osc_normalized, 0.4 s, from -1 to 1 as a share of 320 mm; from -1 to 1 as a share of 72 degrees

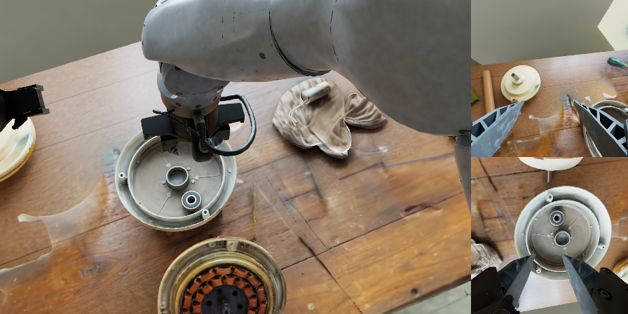R 450 -42 155, 6 7 -100, 17 98 8, 44. L 551 184 246, 52 -11 -84, -17 -98 3, 83. Camera 103 40 791, 43 -19 -88, -40 -91 0

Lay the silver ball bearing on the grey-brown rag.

[-0.123, 0.059, -0.009, -0.047, 0.033, 0.155, -0.07, 0.000, 0.000, 0.000, 0.000, 0.000, 0.000, -1.00]
